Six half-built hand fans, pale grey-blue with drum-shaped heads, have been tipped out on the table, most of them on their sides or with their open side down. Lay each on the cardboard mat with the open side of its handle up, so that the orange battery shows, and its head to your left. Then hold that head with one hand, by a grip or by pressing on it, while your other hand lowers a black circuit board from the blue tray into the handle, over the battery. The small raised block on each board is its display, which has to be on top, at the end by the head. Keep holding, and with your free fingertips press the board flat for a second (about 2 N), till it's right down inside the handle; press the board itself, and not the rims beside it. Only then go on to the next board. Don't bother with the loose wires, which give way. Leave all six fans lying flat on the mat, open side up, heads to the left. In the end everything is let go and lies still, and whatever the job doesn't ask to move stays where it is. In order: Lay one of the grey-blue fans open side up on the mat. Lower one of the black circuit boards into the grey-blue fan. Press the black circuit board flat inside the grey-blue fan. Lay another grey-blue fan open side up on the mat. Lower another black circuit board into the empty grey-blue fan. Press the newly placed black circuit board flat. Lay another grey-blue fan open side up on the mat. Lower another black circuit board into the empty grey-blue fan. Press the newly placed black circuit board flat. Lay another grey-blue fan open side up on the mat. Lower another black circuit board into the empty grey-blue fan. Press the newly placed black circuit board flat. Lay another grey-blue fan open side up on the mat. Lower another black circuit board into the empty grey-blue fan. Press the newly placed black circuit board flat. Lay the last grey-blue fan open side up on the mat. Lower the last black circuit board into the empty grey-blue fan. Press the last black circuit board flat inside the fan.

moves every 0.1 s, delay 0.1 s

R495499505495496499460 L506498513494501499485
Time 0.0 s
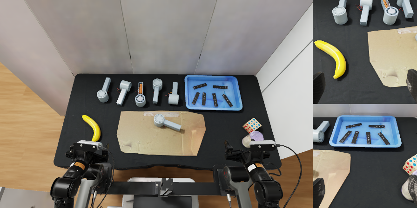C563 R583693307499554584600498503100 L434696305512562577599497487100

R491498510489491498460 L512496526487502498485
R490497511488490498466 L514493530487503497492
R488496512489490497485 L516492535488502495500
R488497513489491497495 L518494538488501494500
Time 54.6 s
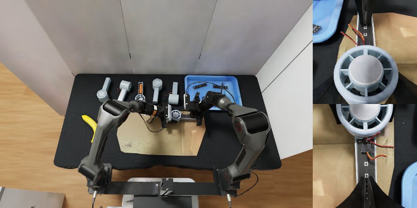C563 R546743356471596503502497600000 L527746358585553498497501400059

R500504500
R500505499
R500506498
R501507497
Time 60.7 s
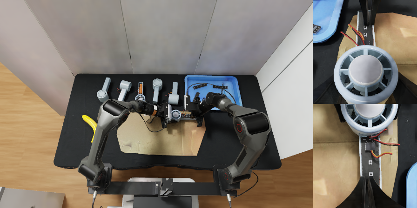C563 R547743355471596503503498600000 L527746358585553498497500400059

R500454498501510502540 L499501501500500498529
R500455495500516504540 L500499502501500499524
R501459492500520504521 L503487510502498497506
R502465490499523505508 L501484512502497497500
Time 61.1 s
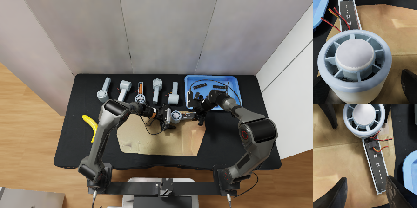C563 R547732353470595504515500599047 L526751354584554494494499400086

R503469488498524505500 L500481511502497497500
R503472487497524505500 L496470511502497497500
R503473488497524506500 L493459511502498497500
R503474488497524506500 L490448510502498497500
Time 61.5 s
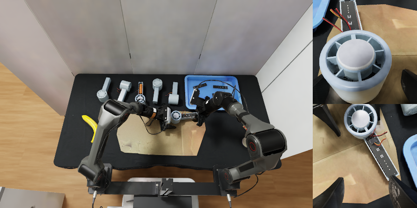C563 R548724349469595509540505592052 L525749354584555495495498400086

R503474488497524506500 L489442510503498496500
R502474488497525507500 L492446516503494496500
R502475488497525507500 L495451523503490496500
R503475488498524508500 L499460534502483496500
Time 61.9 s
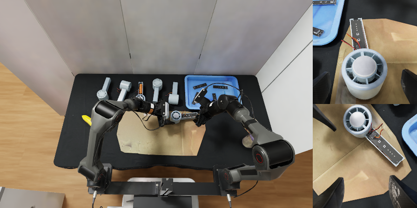C563 R549719345467594512559510580052 L522738356584555497497498400086

R502475487498524508500 L501466541502478496500
R501478490499519507500 L502470544501475497500
R500481492500515506500 L504469544501474497500
R499486496501508504500 L504469540502475497500
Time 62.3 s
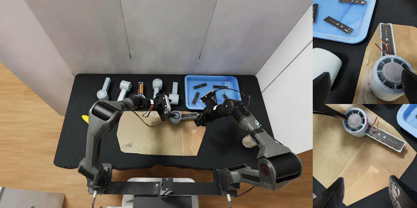C563 R550714340465592517578518560052 L521734367581557516522497402086

R499489498502504503500 L504469538502475497500
R498490500502501502500 L504471533501475499500
R498491501 L504473529501475500500
R499490501502501502500 L504475524501476502500
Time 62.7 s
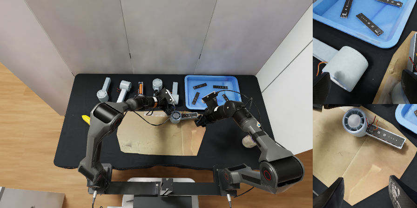C563 R550713339465592518581520556052 L521734376570562536547497412086

R499490501503501502500 L504477520501476503500
R499491502 L504478516500476503500
R499494502 L505479513500477503500
R499497502 L504480510500477503500
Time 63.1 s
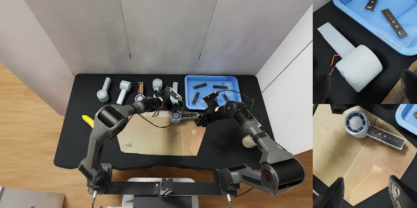C563 R550711339464591520581520556052 L521734380552569551569501428086

R500498502 L504482508499477503500
R500498502 L503486507498476502500
R500498502 L502488505497477502500
L502488502495476499500
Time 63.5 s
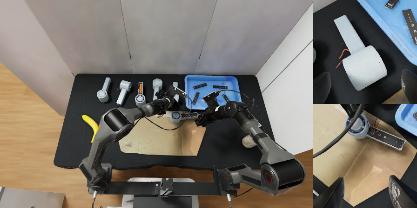C563 R550711339464591520581520555052 L522734381532574559584506447086

L502487500494476498500
L502487498494476496500
L502488497493477495500
L503488499496484495500
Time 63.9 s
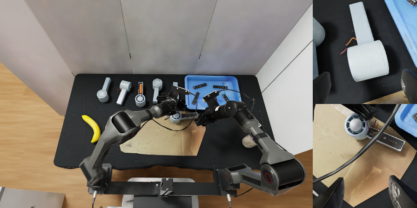C563 R550711339464591520581520555052 L521735379513579560595506471086

L504488499496487495500
L504488499496488494500
L505486501498491494500
L505486502499495495500
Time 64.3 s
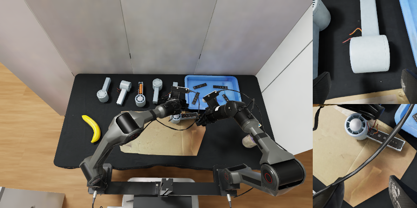C563 R550711339464591521581520555052 L521736377505583556599504485086

L506485504501498495500
L506485505502499495500
L507484506502500495500
L507484506502500495500
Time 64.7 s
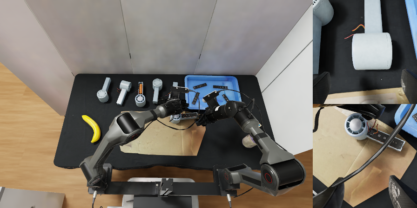C563 R550711339464591521581520555052 L520736377503583555599504488086

L505486505502500496500
L502489504502500497500
L501491503
L501493503
